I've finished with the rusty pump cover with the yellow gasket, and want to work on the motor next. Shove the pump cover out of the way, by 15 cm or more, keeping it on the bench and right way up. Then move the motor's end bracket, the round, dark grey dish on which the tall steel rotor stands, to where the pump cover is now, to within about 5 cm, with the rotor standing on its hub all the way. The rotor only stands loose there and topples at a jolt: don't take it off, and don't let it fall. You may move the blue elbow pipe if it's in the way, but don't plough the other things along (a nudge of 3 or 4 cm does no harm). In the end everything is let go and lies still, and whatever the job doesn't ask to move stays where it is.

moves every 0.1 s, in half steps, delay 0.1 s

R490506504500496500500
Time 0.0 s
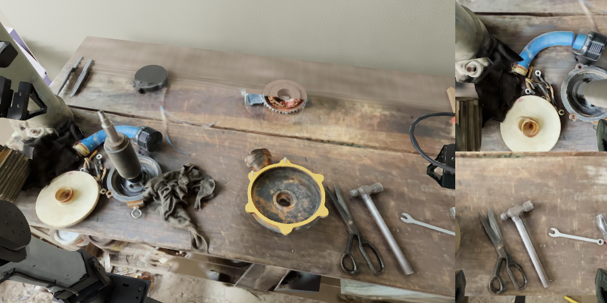C556 R598608310507589544599498487098 L392602344503586552599505488098

R481510507500494500495
R458520517502486498482
R439526526503480495484
R446520518504484497493
R448518516506486497481
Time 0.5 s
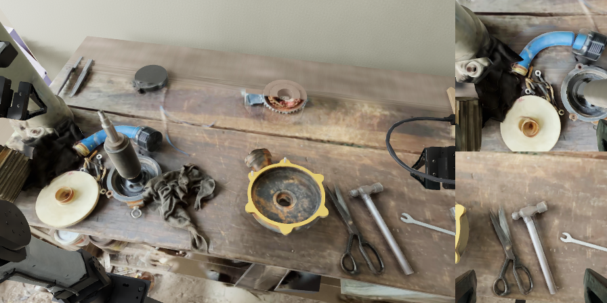C556 R589614314502590543600499499081 L392602344503586552599505488098

R444520519507484495481
R432526521505480495491
R453516513506488497500
R454516515506488497481
R447520520506486497481
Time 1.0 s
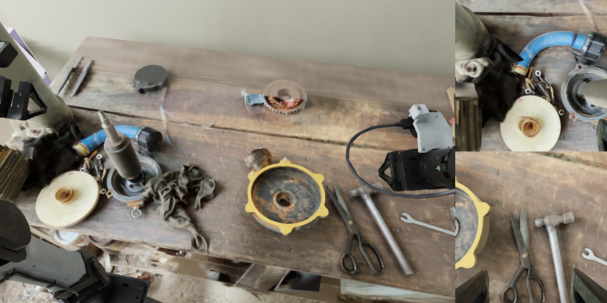C556 R578620319497589545599497513053 L392602344503586552599505488098

R433526525505480495491
R454520517504486497500
R454526519501488496481
R447532524501486496481
R432540529501480496491
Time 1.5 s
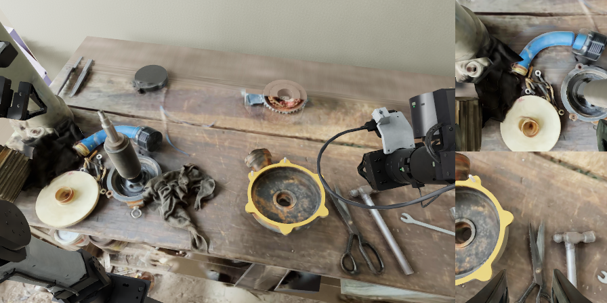C556 R565625323492588547596494528026 L392602344503586552599505488098

R452530520499488496500
R454530519500490498486
R447532524502488498486
R434542529502486498494
R452536520499490496500
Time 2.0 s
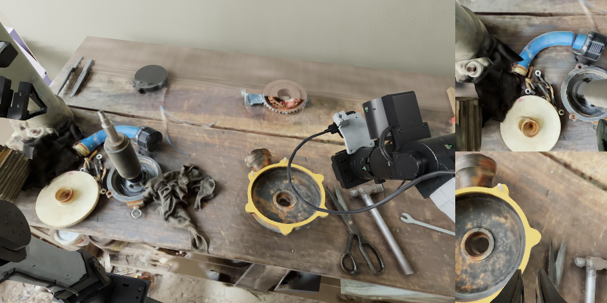C556 R551633329486588546591493541012 L392602344503586552599505488098

R454536519499494496494
R449534524502494498494
R435544526502494498500
R456538517
R458536517498500498496
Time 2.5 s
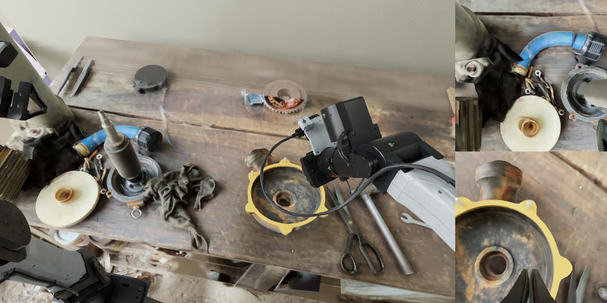C556 R541641333484588545588492547003 L392602344503586552599505488098

R461532520502502498500
R455534521502500498500
R460530518
R472522514
R476514514
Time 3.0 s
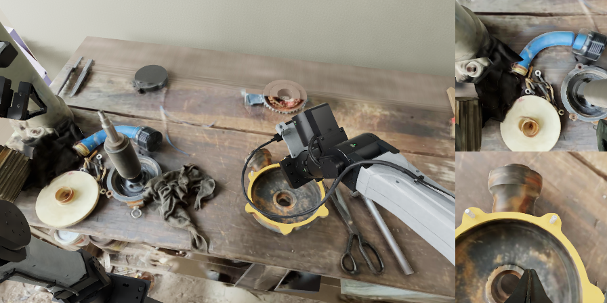C556 R533648335484589543587491549000 L392602344503586552599505488098

R480508513
R480506515
R482506515
R480504515
R480502515
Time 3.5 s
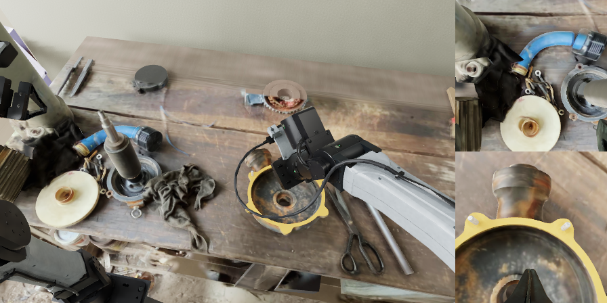C556 R530651336485589543587491549000 L392602344503586552599505488098

R480500515
R484496515
R488490514505502503500
R490486514507502503500
R490486514507502503500
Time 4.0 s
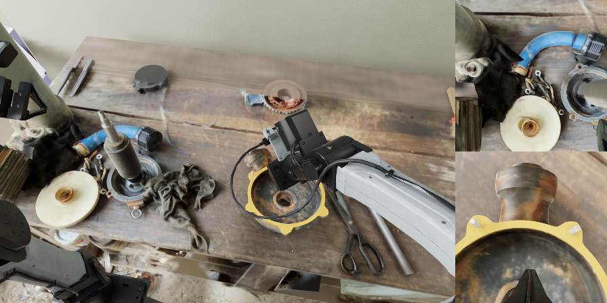C556 R529653337485589543587491549000 L392602344503586552599505488098

R492486513506502501500
R492488511
R492488511
R492488511
R492488511
R492488511
R492488511
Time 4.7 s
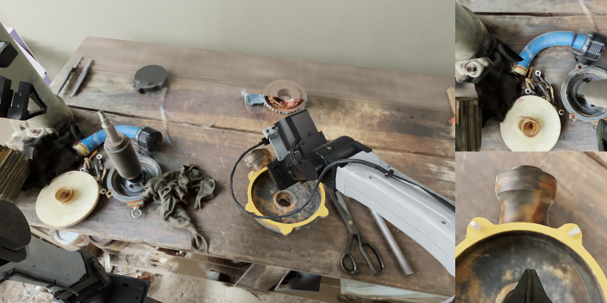C556 R529653337485589543587491549000 L392602344503586552599505488098

R494488511
R495488509
R495490509
R495490507
R495490507
R495490507
R495490507
R495490507
R497492507
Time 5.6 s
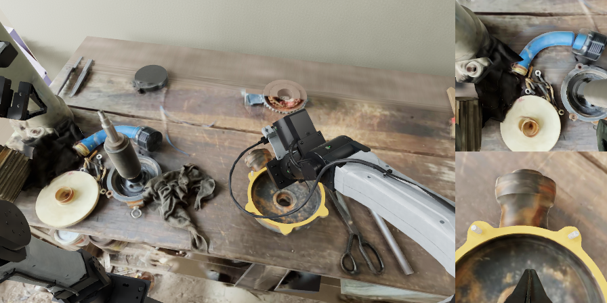C556 R528652338485588544587490548000 L392602344503586552599505488098

R499494504
hold
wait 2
R500510502
R500522502
R500550500
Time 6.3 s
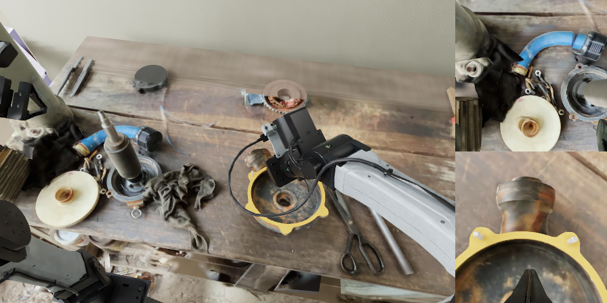C556 R527651340484587547587490548000 L392602344503586552599505488098

R505580491493500497500
R511608480489500494500
R515616477487500492500
R515602477489500494500
R515590477491500493500
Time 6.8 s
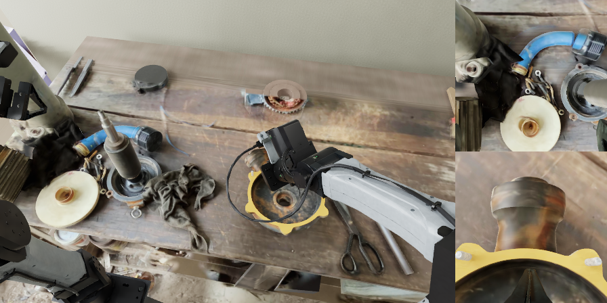C556 R526664342483586548587490548000 L392602344503586552599505488098

R519558493491500493500
R524534510491500491500
R529512530493500491500
R530492548497498492500
R537486559501502494500
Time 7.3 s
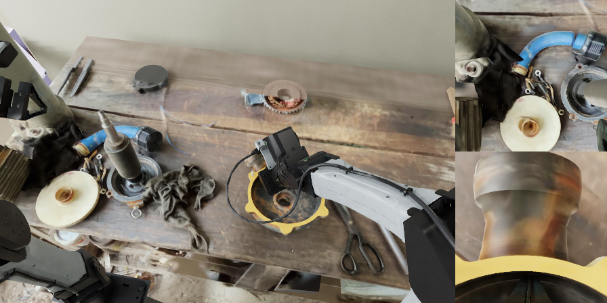C556 R527671343486590542587491549000 L392602344503586552599505488098

R548486572505506495500
R560486574507512495500 L501504504500504500500
R570488570507514493500 L501510508500508502500
R576490561507516491500 L503522518501520504500
R582492558506518489500 L504532528501530506500
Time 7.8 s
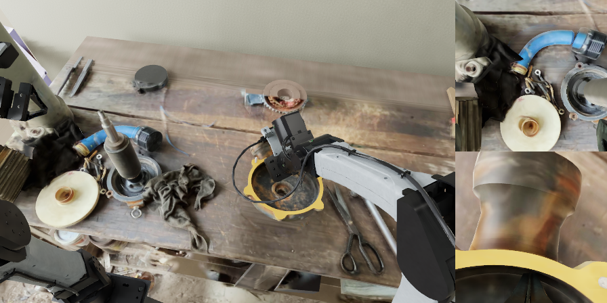C556 R533671352488590541588491546000 L392603345503586551599505485098

R589494553506520487500 L508542537501542508492
R595496552506520487500 L511550543500550510492
R601496551504522485500 L513552547500556512493
R605496549504522485500 L513550547502558512500
R607496548504524485500 L515550546504560512494
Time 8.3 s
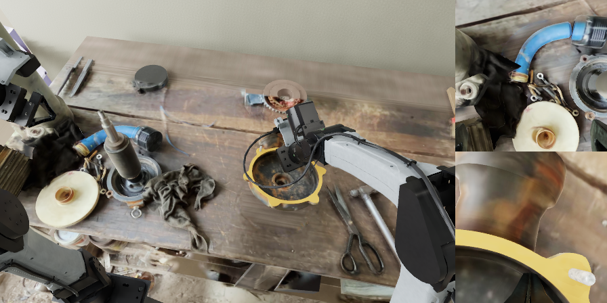C556 R542671359492591541592491539000 L392614353513587547589511456087

R614498545503524483500 L515548544504560512495
R620500540503526481500 L517550544504562512494
R625500537503528481500 L515550546504562512500
R627502533501528482500 L515548546504562512494
R628504531501528482500 L514544548506560511500
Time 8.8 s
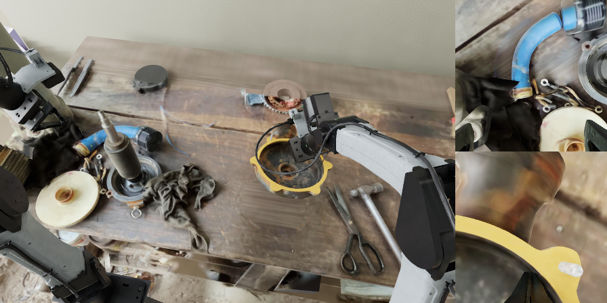C556 R552670364495591542595491531000 L393625361523589539570512430078

R632506528499528482500 L510538553510560513494
R633506524499528480500 L509532555512560514500
R635508522499530480500 L513538557512560512494
R634508518499530480500 L515546558512560512500
R634508516497530480500 L517558556510550511500
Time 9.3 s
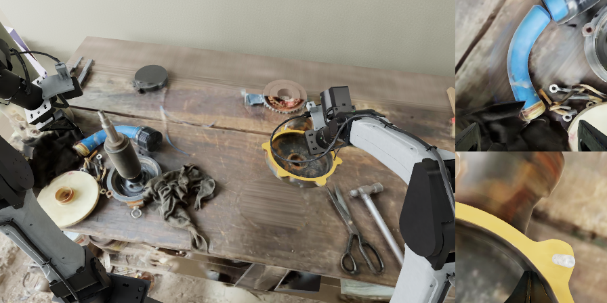C556 R564670368499591541597491522000 L395638371530591528538516409069

R638506517499530480500 L520562552509540509500
R628504515501528480500 L518546538509528507500
R629508508499528480500 L518546524503518504500
R625508509497526482500 L519552517500512502500
R631508510497528482500 L517552516498508500500
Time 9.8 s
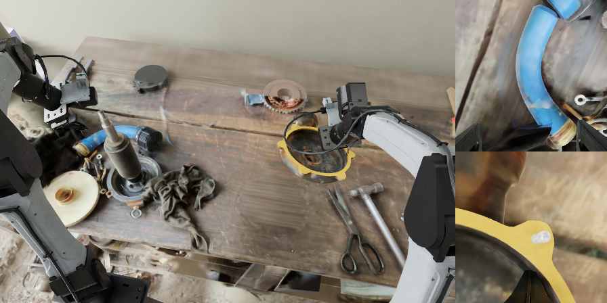C556 R574670371504591541599490514000 L398646378531591529524522405069

R637508509497528482500 L518548511496506501500
R639508507497528482500 L514540510
R640508503497530482500 L514538510
R633510498495528483500 L513536508
R627510494495526483500 L511532506
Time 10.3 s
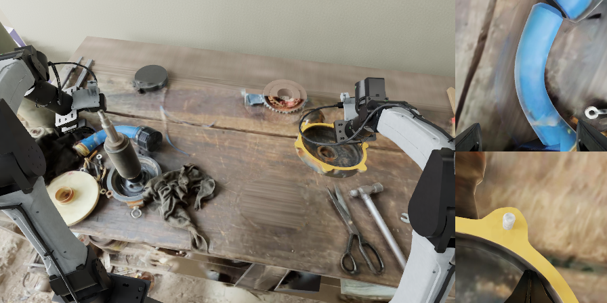C556 R588670375508591541599490503000 L400653379531591528521522405069

R590512490495520483500 L509524505
R552514486493516483500 L507516505
R524514484494514485500 L507514503
R511514482494512487500 L507512503
R501516482494510489500 L507512503
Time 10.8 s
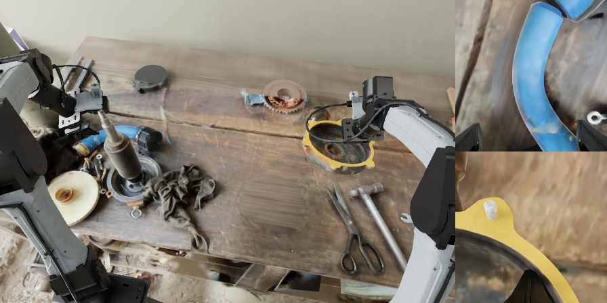C556 R591669375514590540599485499000 L400654379531591527521521405069

R495518481495508493500 L505512505
R499518480495508495500 L507512505
R501518478493508495500 L507512503
R498518476493506497500 L505512503
R494518477493504497500 L505510503
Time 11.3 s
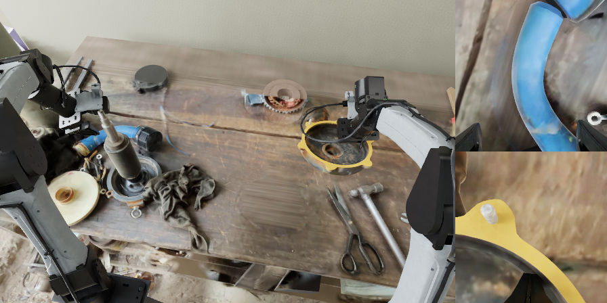C556 R590670375518590540598483495000 L400655379531591527521521405069

R486520476494502499500 L505510505
R484518478494502499500 L505510503
R488516478494502499500 L505510503
R495516479494500499500 L505510505
R501516478494500499500 L505510503
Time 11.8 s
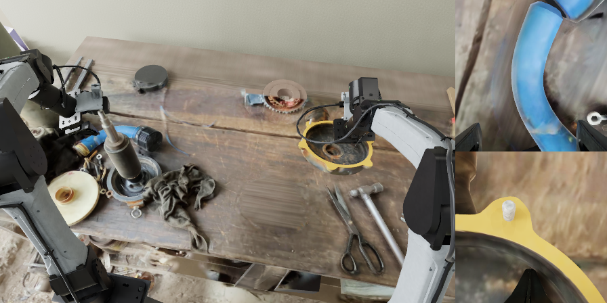C556 R587670375518590541598482495000 L400655379531591527521521405069

R503516477492500499500 L505510503
R503516477492500499500 L505510503
R501514478492500499500 L505510505
R501514478492500499500 L505510505
R503514477492500499500 L505508503
R503514477494500499500 L505506503
R501516478492500501500 L505506503
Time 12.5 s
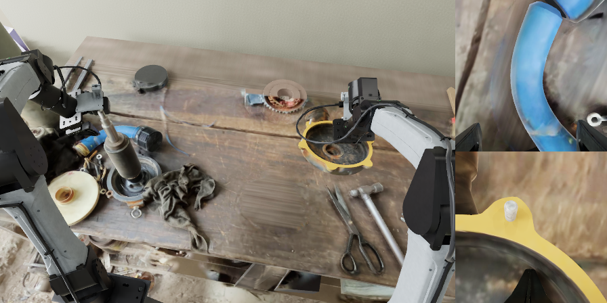C556 R587670375519589541598482495000 L401655380531591527521521404069

R503516477492500499500 L505506503
R503514477492500499500 L503506504
R501514478492500501500 L503506504
R503514477494500501500 L503506504
R501514478492500499500 L503506504
R501516478492500499500 L503506504
R503514477492500499500 L503504504
R503514477492500501500 L502502502
R501514478492500501500
R501514478494500501500
R500504474494500501500 L505510505
R497494468492500501500 L507518507
R491468457492500501500 L513538508
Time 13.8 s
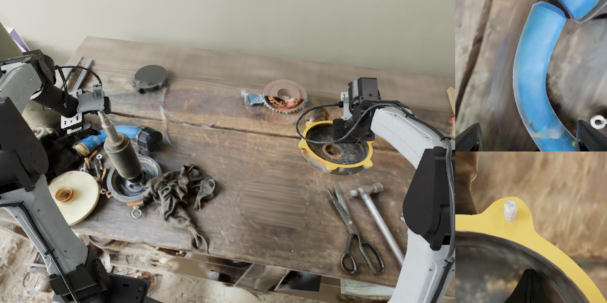C556 R587670375519589541598482495000 L401656381531591528521522405069

R486440450494500501500 L518552509
R485436458 L515546506
R488420461 L515542504
R491414457 L511540508
R493414457 L511540508
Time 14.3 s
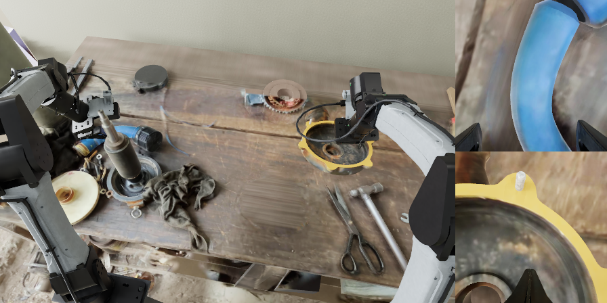C556 R585661368518592536598482496000 L404665384531591528521522405069

R501408455 L513538504
R511404452506502499500 L512534502
R518402447506502499500 L510528502
R530406445508502499500 L508524501
R537412442508500499500 L504518499
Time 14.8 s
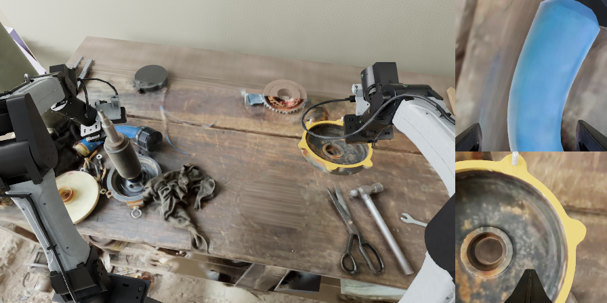C556 R584647359518592536598482496000 L406671385531591527521521405069

R547422438 L504514499
R538446446 L504510499
R529462449 L504508497
R523474450496496503500 L502506498
R521474450496496503500 L502506498
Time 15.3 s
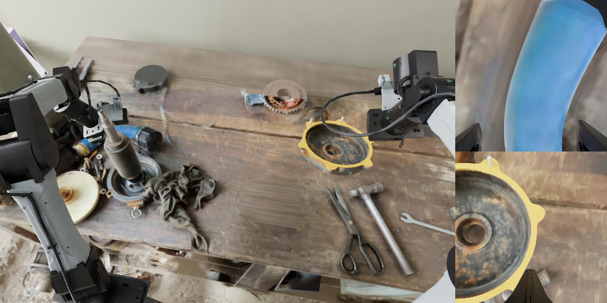C556 R592635352520590538598481494000 L406672385531591527521521405069

R519474455 L502506498
R514478459 L502506498
R513482464 L500506498
R509488468 L502506498
R507486469 L502506498
